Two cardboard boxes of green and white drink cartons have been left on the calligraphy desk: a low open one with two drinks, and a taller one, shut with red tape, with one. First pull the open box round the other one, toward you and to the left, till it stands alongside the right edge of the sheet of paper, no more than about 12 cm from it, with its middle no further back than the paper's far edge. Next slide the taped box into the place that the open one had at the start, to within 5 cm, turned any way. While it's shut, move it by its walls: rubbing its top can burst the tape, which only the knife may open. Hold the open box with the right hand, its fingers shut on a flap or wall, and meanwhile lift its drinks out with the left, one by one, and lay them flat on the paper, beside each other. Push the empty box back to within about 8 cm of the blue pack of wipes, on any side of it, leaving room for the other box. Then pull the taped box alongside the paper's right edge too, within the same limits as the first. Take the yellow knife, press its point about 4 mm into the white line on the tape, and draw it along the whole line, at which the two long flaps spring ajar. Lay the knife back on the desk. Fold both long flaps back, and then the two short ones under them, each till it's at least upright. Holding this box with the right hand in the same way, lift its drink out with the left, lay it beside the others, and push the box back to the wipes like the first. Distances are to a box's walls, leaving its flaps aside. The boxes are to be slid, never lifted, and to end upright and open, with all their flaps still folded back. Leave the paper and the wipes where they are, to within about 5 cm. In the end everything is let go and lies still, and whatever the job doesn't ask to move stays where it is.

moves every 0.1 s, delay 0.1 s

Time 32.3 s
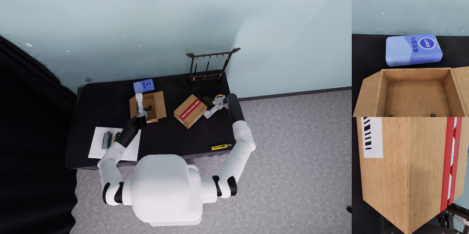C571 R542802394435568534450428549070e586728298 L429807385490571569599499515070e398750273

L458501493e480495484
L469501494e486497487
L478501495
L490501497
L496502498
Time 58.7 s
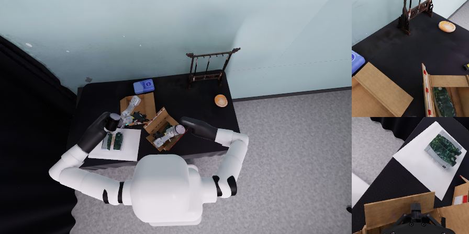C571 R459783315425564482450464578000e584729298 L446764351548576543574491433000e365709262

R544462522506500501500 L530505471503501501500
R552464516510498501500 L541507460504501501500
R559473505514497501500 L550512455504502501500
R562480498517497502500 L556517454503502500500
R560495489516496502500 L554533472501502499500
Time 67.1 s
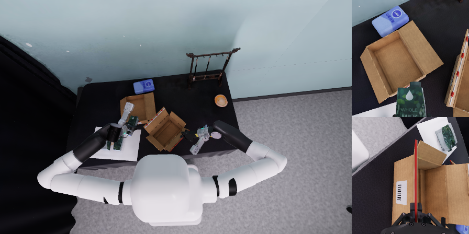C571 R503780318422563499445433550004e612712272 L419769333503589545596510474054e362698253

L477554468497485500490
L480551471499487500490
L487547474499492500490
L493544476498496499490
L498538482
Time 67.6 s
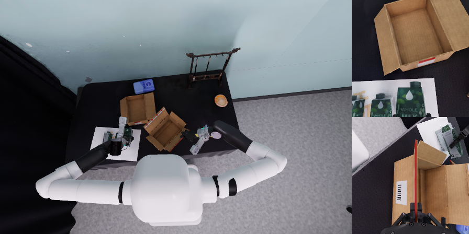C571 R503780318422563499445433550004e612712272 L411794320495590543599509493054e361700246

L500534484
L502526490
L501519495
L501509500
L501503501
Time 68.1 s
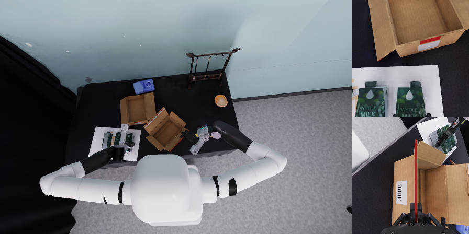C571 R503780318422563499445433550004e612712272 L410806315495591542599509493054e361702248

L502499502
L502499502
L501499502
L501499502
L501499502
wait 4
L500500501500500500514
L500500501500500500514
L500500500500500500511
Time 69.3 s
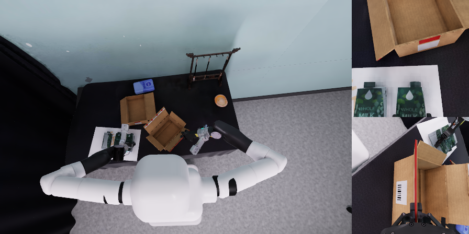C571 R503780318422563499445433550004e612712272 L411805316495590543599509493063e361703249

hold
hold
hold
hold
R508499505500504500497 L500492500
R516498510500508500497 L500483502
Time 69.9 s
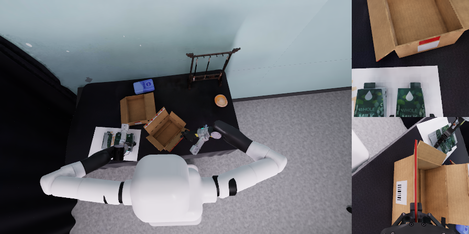C571 R503780319422563500446433551004e612711271 L411805316495591542599509493066e361702248

R526499523500514500497 L500469510
R531500533500518500497 L500460516
R525502542500519499497 L501462522
R515502547500519499497 L502469524
R499500548500518500497 L502479519
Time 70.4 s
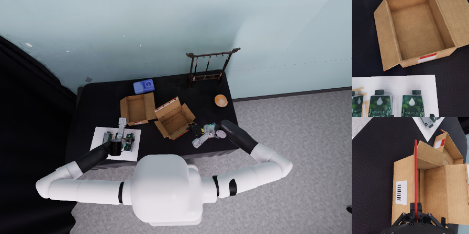C571 R514780337426563524464433565004e613710269 L411789322495591541599508493066e361699246

R489498548501516500497 L501485515
R480498545501515500497 L500492507
R476498544500514501497 L500497504
R470498541500513501497
R469498540501513500497
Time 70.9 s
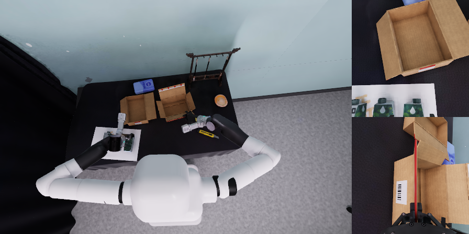C571 R505780361437563544484433573004e606718280 L411786326495590543599509493066e361699247

R469498532500511501497
R472499528500509501497e473521523
R479498520501506500497e479516516
R485499512500504501497
R493500506
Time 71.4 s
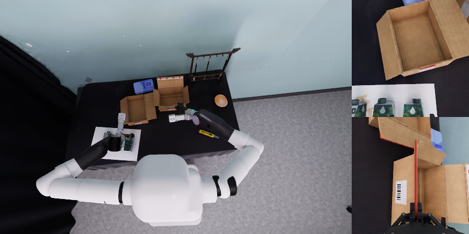C571 R493780373444563554496433574004e595726291 L411786326495590543599509493066e361699247

R498500503
hold
hold
hold
R500500500500500500540
R500500500500500500540
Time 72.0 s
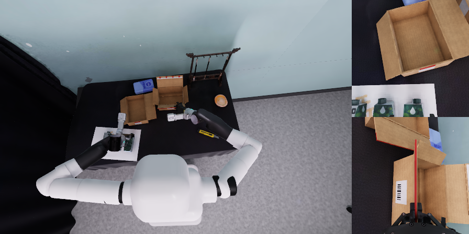C571 R493780374444563554496433574012e594727292 L411786326495590543599509493066e361699247

R500500500500500500533
R500500500500500500513
hold
hold
hold
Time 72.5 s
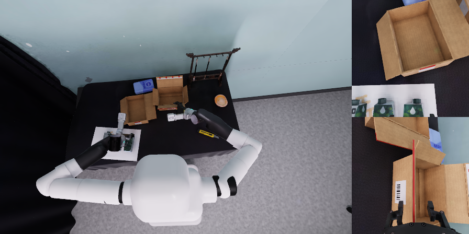C571 R493780374444563554496433574045e594727291 L411786326495590543599509493066e361699247

hold
R500494495
R500488491
R502478484
R503473480
R502473480
R501476482
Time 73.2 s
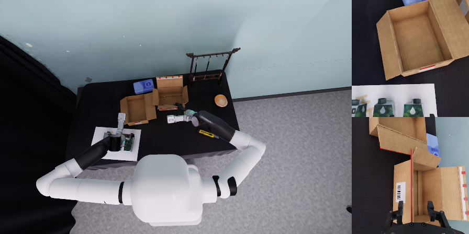C571 R493769366444563554497433574045e597724289 L411786326495590543599509493066e361699247

R501483487
R501488491
R502494496
R501498499
hold
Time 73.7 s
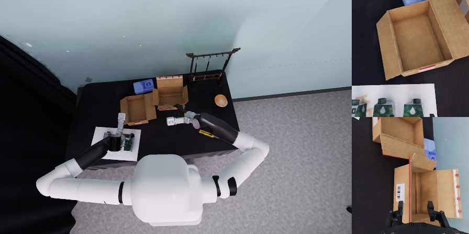C571 R493764362443562554496433574045e600722288 L411786326495590543599509493066e361699247

hold
hold
hold
hold
hold
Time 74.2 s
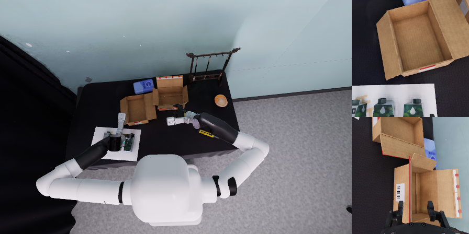C571 R493764362444562554496433574045e600722288 L411786326495590543599509493066e361699247

hold
hold
hold
hold
hold
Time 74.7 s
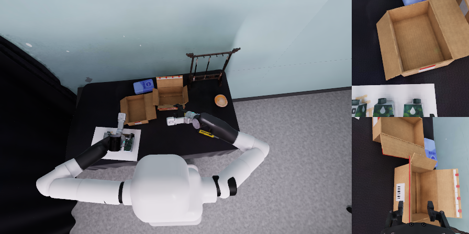C571 R493764362444562554496433574045e600722288 L411786326495590543599509493066e361699247

hold
hold
hold
hold
hold
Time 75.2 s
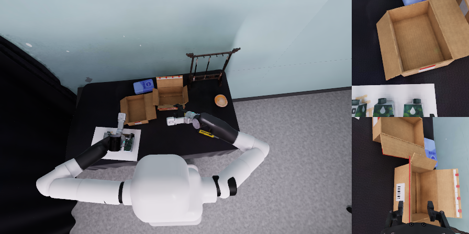C571 R493764362444562554496433574045e600722288 L411786326495590543599509493066e361699247

done
